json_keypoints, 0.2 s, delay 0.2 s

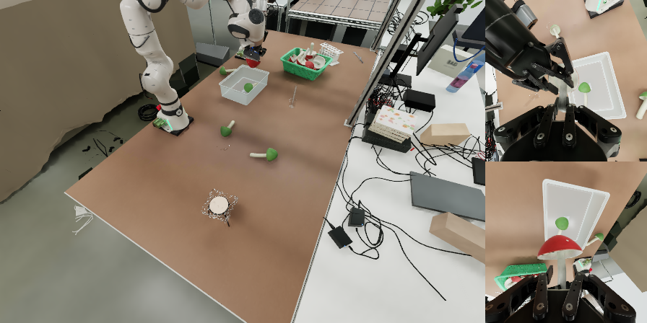R 292 -6 298, -28 58 -77, -96 -13 26, 49. L 293 31 324, 14 -31 -94, -95 23 -22, 19. Camera 851 -1144 874, -31 51 -80, 87 48 -2
{"right": {"points": [326.0, -74.6, 390.3, 324.9, -1.0, 289.4, 258.8, -10.1, 307.1]}, "left": {"points": [276.3, 68.1, 436.7, 274.8, 35.3, 319.6, 311.7, 26.2, 328.2]}}

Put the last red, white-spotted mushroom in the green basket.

{"right": {"points": [346.8, -111.1, 430.9, 359.5, -35.4, 326.0, 264.1, -52.6, 349.5]}, "left": {"points": [280.1, 85.1, 442.1, 288.1, 50.1, 327.2, 307.1, 45.8, 331.5]}}
